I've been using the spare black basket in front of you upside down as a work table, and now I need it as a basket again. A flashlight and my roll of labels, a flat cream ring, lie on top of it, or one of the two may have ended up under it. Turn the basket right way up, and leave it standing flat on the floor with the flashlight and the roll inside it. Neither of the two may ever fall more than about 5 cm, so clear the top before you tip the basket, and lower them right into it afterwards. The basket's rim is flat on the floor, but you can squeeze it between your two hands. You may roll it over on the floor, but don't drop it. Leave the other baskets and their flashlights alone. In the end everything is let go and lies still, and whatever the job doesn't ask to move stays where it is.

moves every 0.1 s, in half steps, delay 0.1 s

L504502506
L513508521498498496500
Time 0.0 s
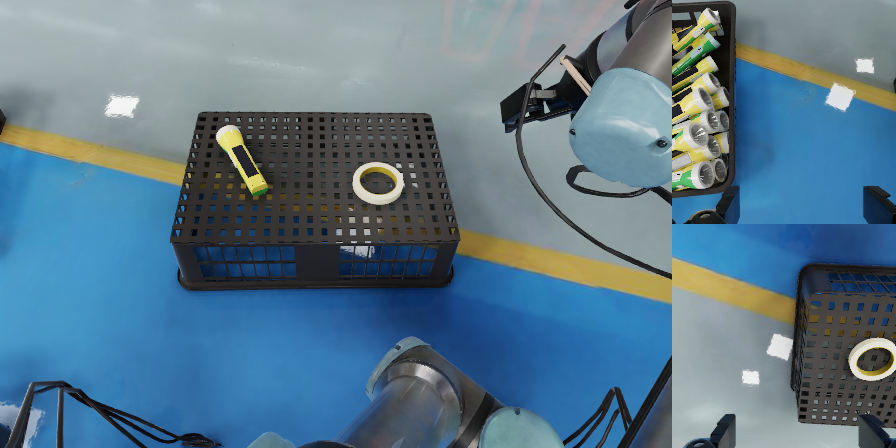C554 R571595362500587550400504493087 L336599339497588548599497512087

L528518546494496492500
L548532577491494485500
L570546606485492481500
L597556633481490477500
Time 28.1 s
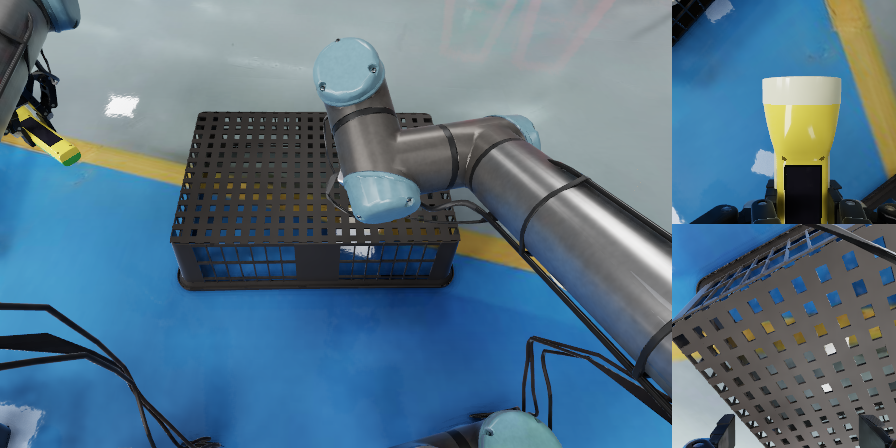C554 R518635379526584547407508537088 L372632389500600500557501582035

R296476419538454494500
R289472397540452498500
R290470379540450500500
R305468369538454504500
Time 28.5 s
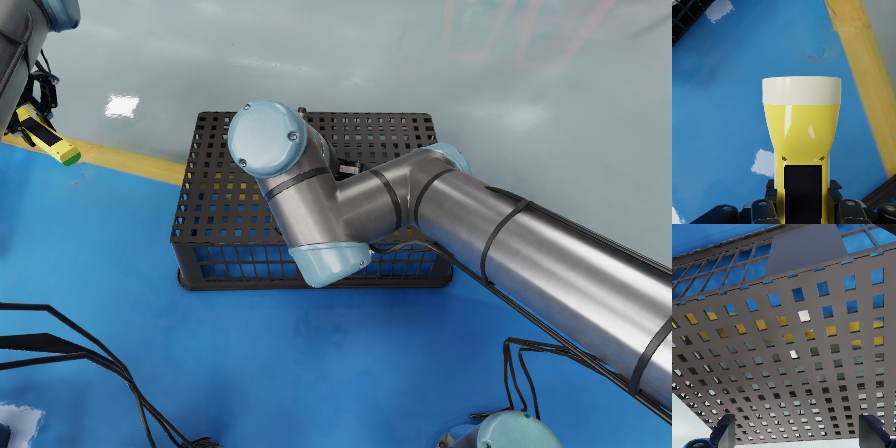C554 R494631369517575564402506519088 L372632389500600500557501582035

R331470369534458506500
R360474376530464508500
R391478394524470507500
R424486420516478505500
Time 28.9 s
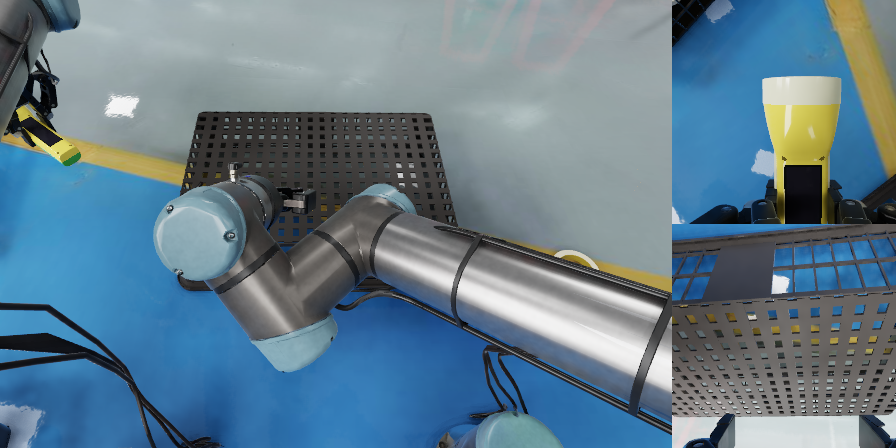C554 R476628356505566575400502505088 L372632389500600500557501582035

R453492447510486505500
R474496471506492502500
R487500485
R494500494
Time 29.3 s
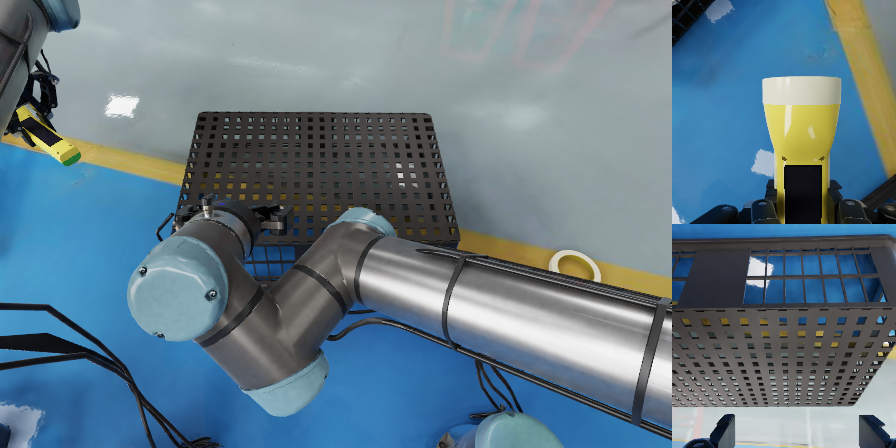C554 R468626348498562579400500497088 L372632389500600500557501582035

R498502496
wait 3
R498512502
R494542506
R487584509
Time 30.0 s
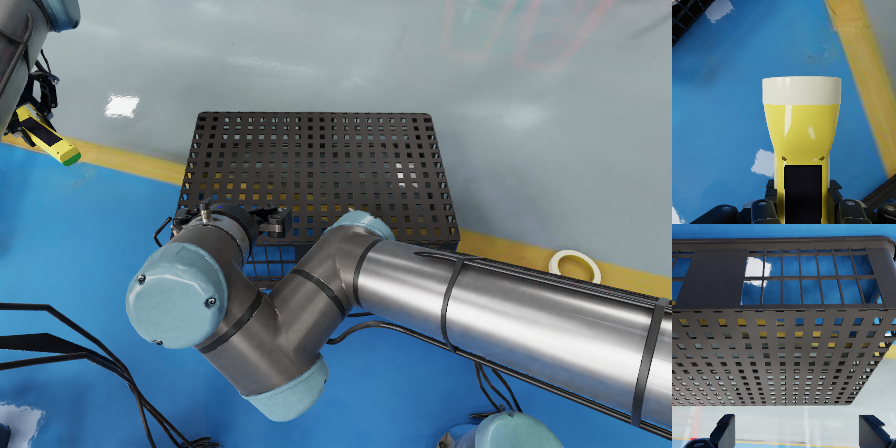C554 R468627348497561579400500497088 L372632389500600500557501582035

R485626511
R490662507
R498680502
R506680496
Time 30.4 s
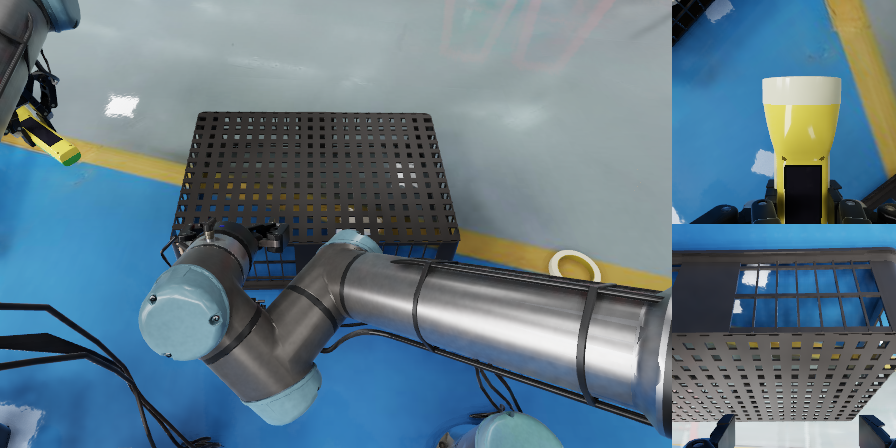C554 R466640349497561579400500497088 L372632389500600500557501582035

R515662491
R515626489
R513584491
R508548494
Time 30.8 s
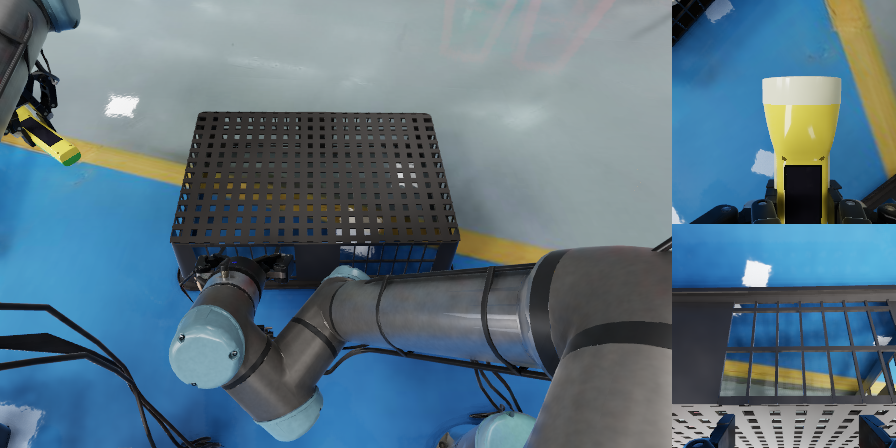C554 R467661348497561579400500497088 L372632389500600500557501582035

R504524496
R502512498
R502506500
hold
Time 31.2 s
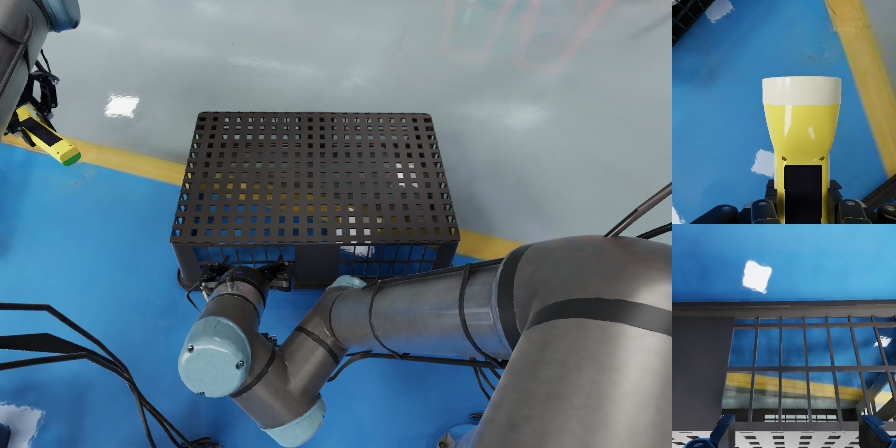C554 R468664348497561579400500497088 L372632389500600500557501582035

hold
hold
hold
R506510506500500500484
R509520511500498500484
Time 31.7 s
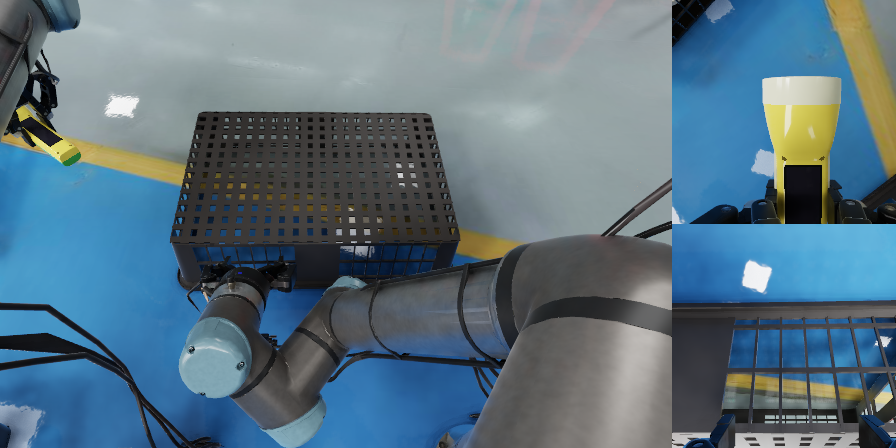C554 R468664348497561579400500497088 L372632389500600500557501582035

R511524513500498500484
R513530515
R515532517500496500494
R517534517
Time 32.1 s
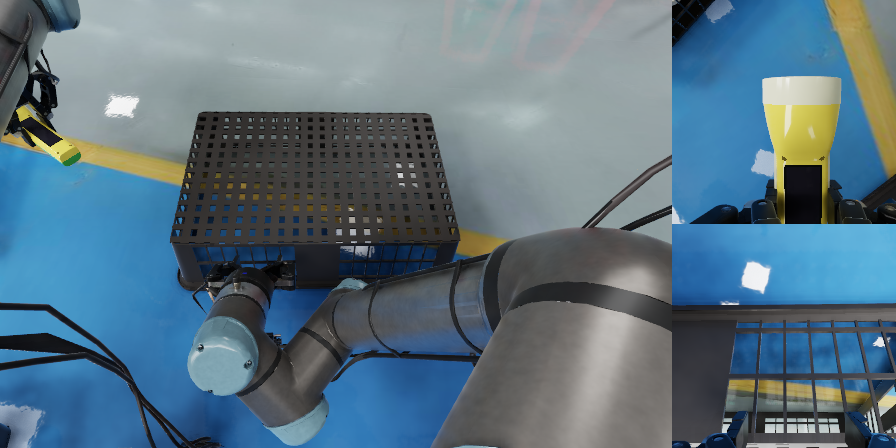C554 R470667349497561579400500496072 L372632389500600500557501582035

R513534523
R508532528
R502532532
R500530536
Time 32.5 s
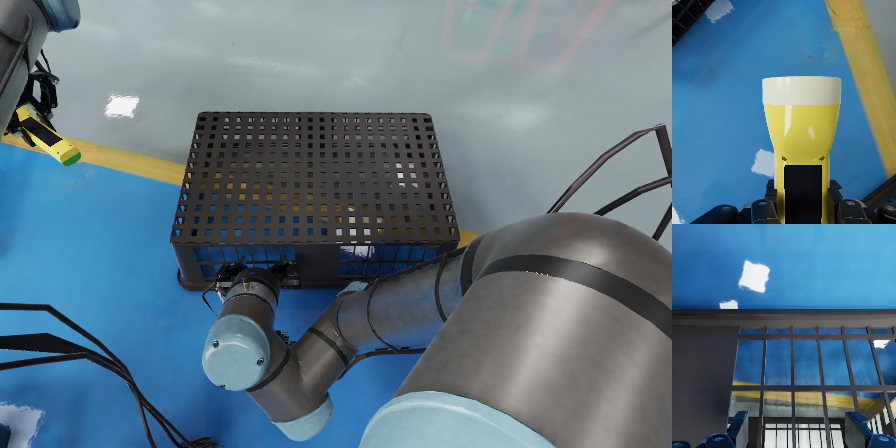C554 R471671352496561579400500495072 L372632389500600500557501582035

R498530538
R496528540
R496526536
R496522532
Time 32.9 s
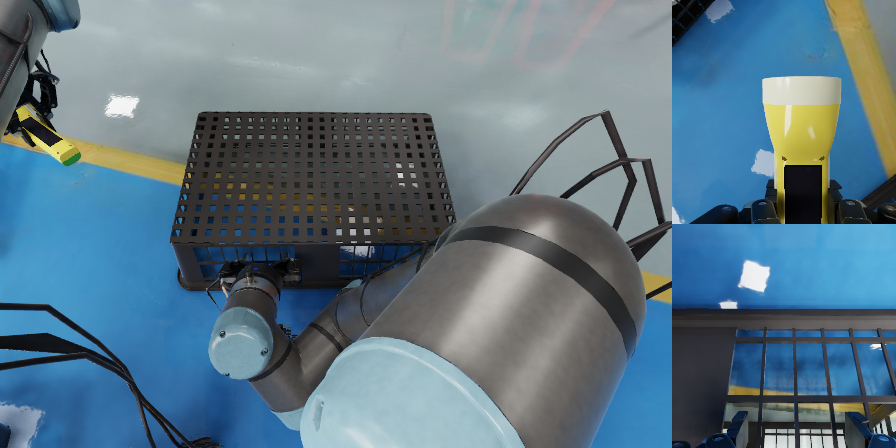C554 R471674356496562579400500495072 L372632389500600500557501582035

R499518526
R499512520500500500460
R499508512500500500460
R498504508500500500460
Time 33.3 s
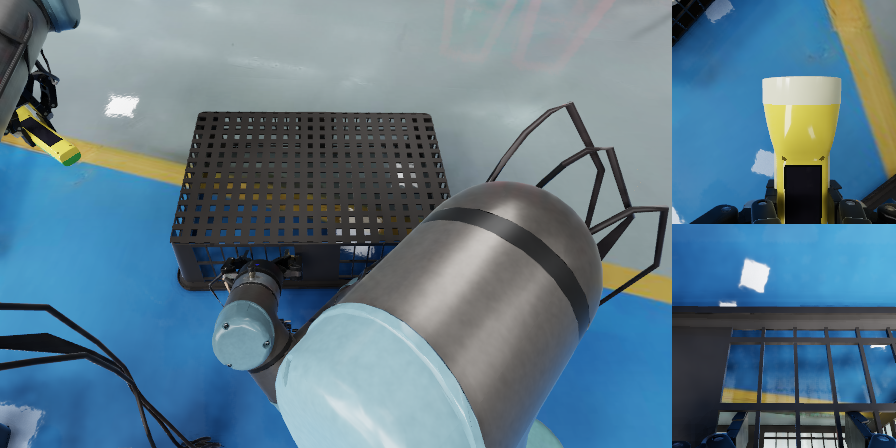C554 R471677359496562579400500495072 L372632389500600500557501582035

R498500504
R498500502500500500460
R498500502500500500460
R498500502500500500460
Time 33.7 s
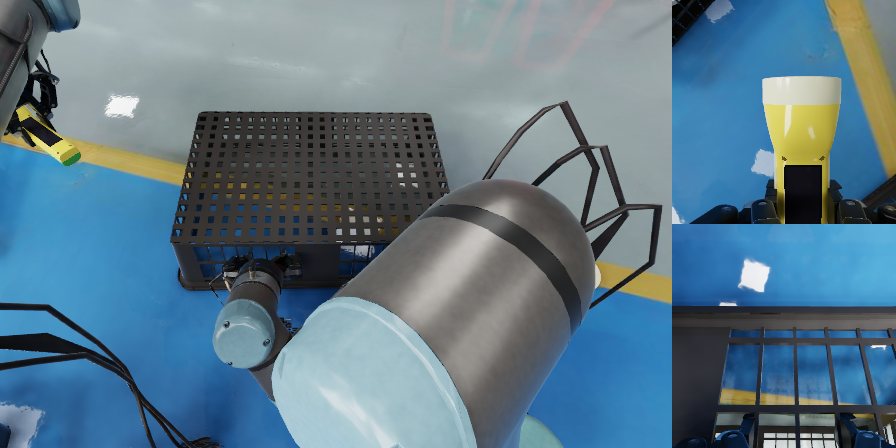C554 R471677359496562579400500495059 L372632389500600500557501582035

R498500502500500500460
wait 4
R500480506
R499462510
R501420524
R500380536
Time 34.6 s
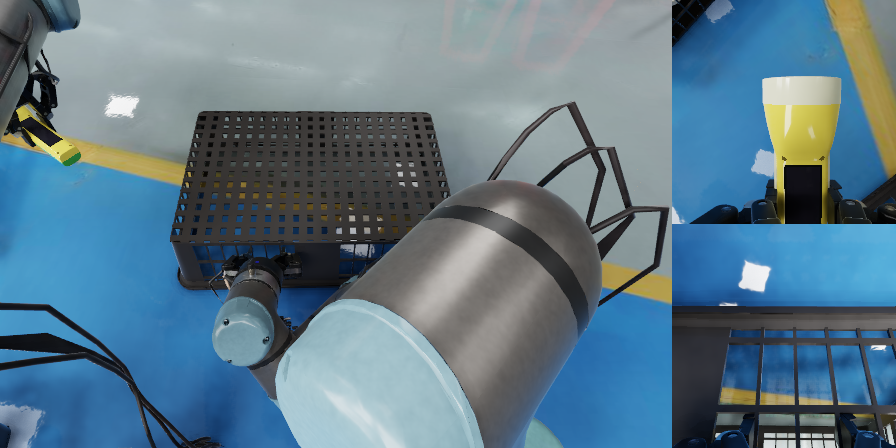C554 R471676360496562578400500495059 L372632389500600500557501582035

R501352550
R503336560
R503368548
R505366556
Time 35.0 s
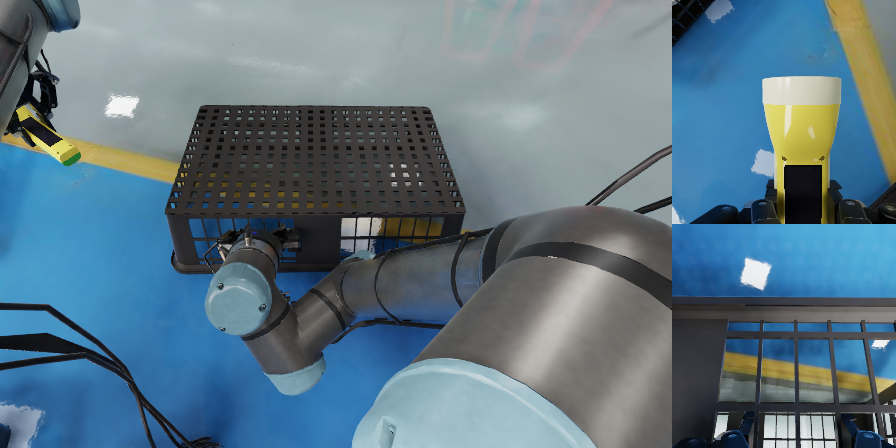C554 R471659366496562578400500495059 L372632389500600500557501582035

R505364564
R504356578
R505348592
R504380574
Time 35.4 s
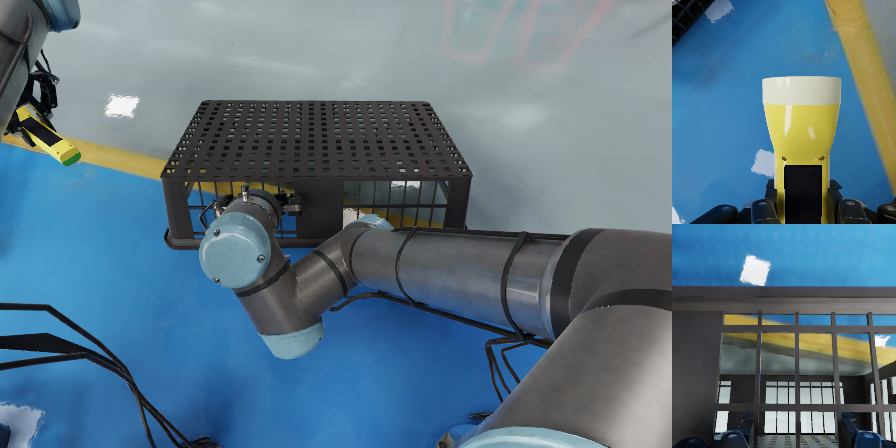C554 R471643374496562578400500495059 L372632389500600500557501582035

R506380582
R507380591
R508376607
R508370621
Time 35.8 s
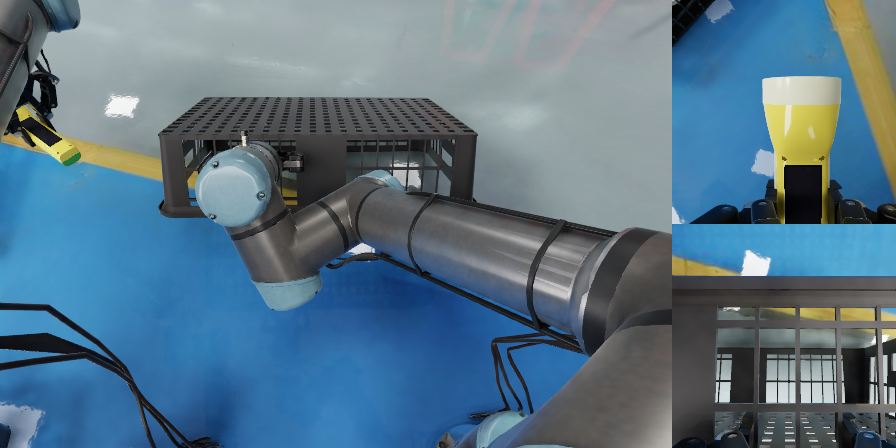C554 R472631383496562578400500495059 L372632389500600500557501582035

R507398597
R504428568
R504458538
R501478520
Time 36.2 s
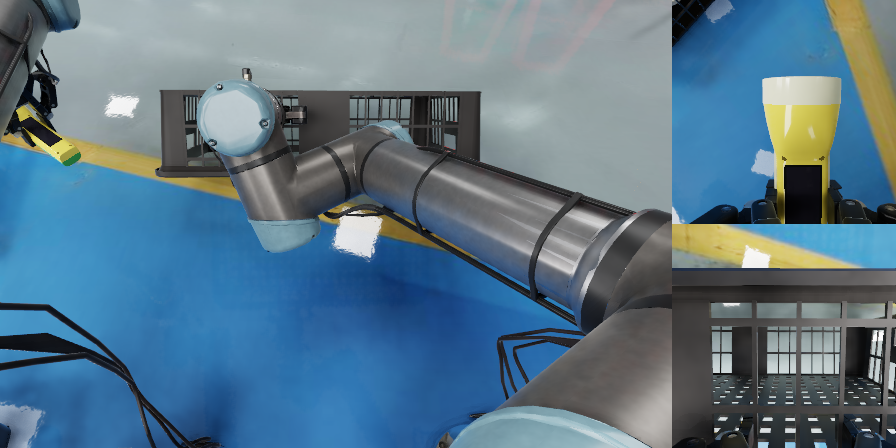C554 R473619395496562578400500495059 L372632389500600500557501582035

R502488508
hold
hold
R498504494
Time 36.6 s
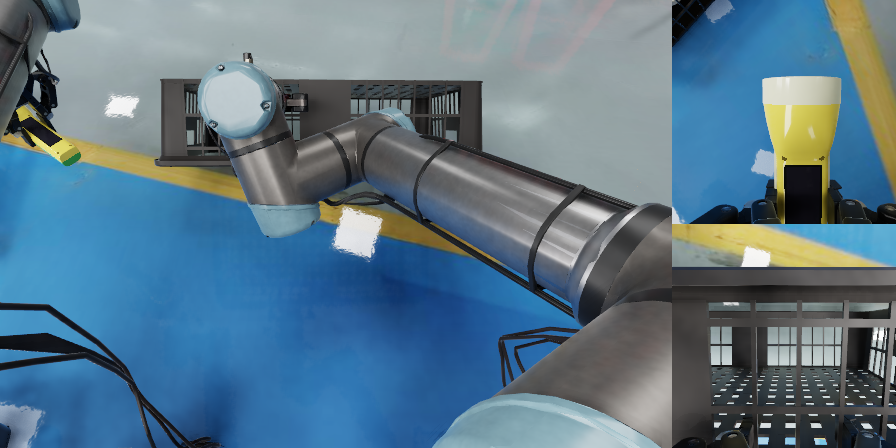C554 R473616397496562578400500495059 L372632389500600500557501582035

R498504494
R498504494
R482464503496502500490
R465424514490502499490
R448384527484508499490
R438358535478514499490
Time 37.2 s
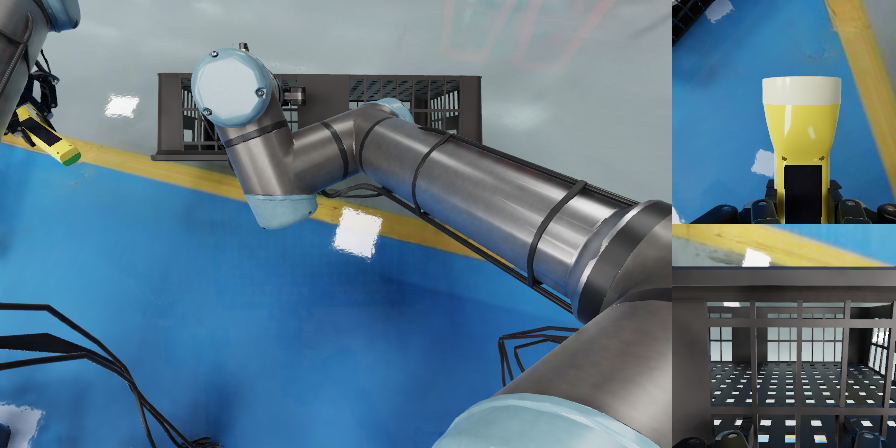C554 R471613399496563577400500495059 L372632389500600500557501582035

R440358533470524500490
R444366529464534502490
R461404516462542504490
R476440505460548504490
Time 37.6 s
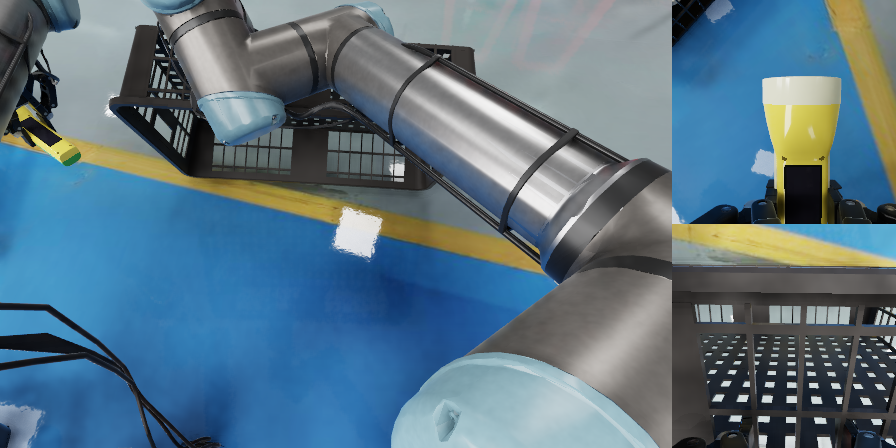C554 R464596404503572569400500504059 L372632389500600500557501582035

R488478491462552506490
R497504482464554506490
R501522476468556508490
R501532472469558510490
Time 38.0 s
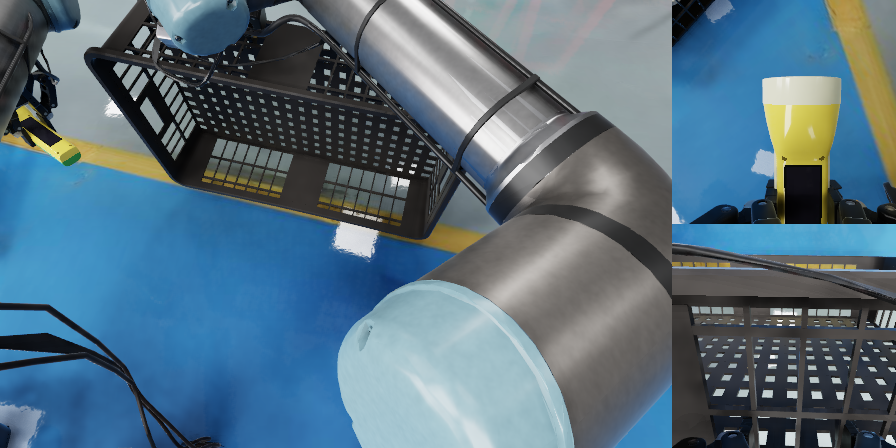C554 R463591404515584553404500527059 L372632389500600500557501582035

R501536472471560510490
R499538474473560513490
R497536476477562513490
R493534478481562513490
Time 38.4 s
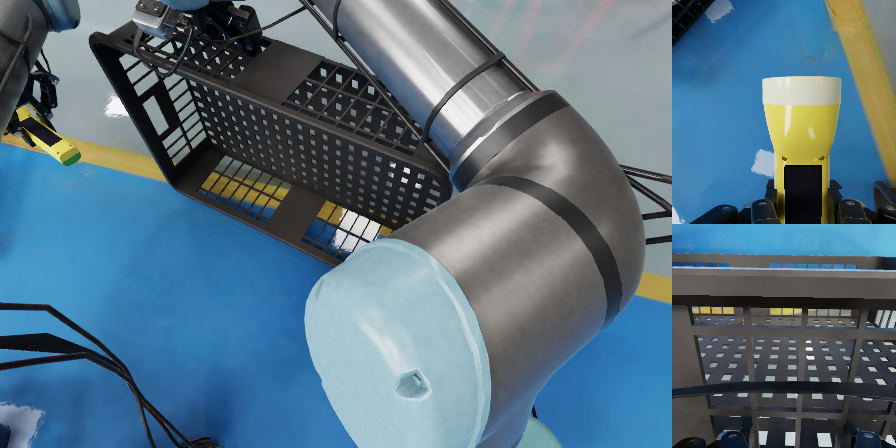C554 R463595401521589540412500547059 L372632389500600500557501582035

R487532479483564511490
R483530481485564511490
R479528483487566511490
R475528483489566511490
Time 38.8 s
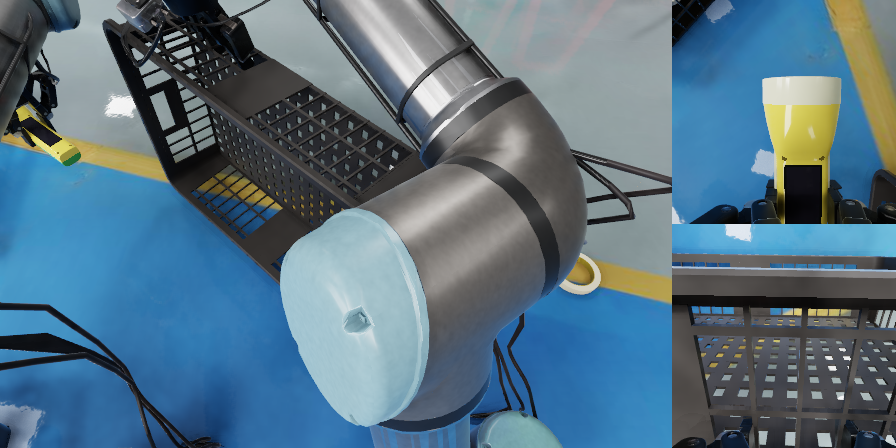C554 R461599399525593525430500571059 L372632389500600500557501582035

R471530484489566511490
R467532484491564514490
R482534491491550516490
R498534498491536516490
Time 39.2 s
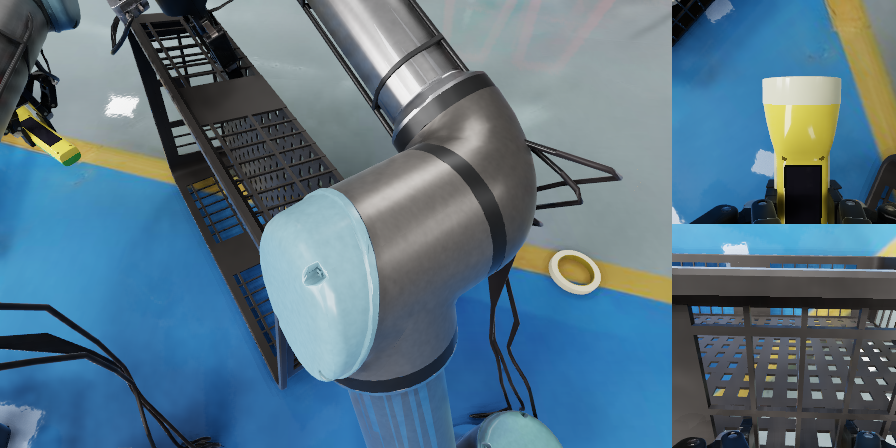C554 R458602397525596514451500587059 L372632389500600500557501582035

R512534503491524518490
R522536507491516518490
R524530507493510516490
R530524510495506514490
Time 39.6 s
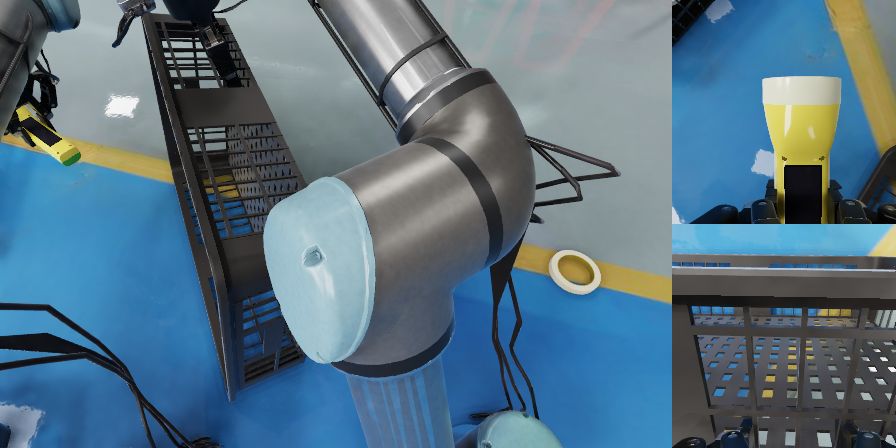C554 R460606398519598508461500592059 L372632389500600500557501582035

R534520510495504510490
R537516512498502508490
R539514512498502508490
R541514514498500506490
